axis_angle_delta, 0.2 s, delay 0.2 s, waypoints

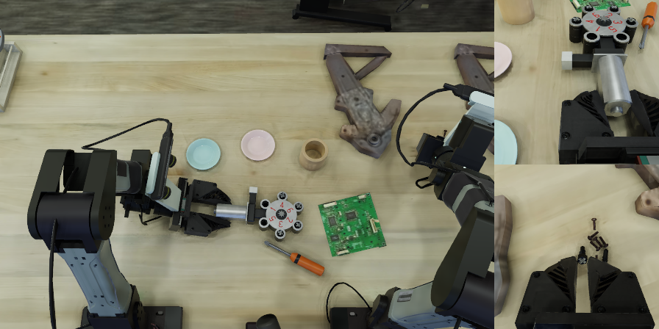R 382 -411 32, 62 -27 -73, -38 -92 1, 11. L 230 65 14, -8 -95 -30, -100 8 0, 29. Camera -14 7 893, 38 1 -93, 1 -100 -1

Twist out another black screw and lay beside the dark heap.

right position: 0.5 -0.2 0.6; rotation: -0.16 -0.98 -0.07 1.1; gripper: 0.0
left position: 0.0 0.0 0.0; rotation: -0.48 0.87 0.13 0.4; gripper: 0.0
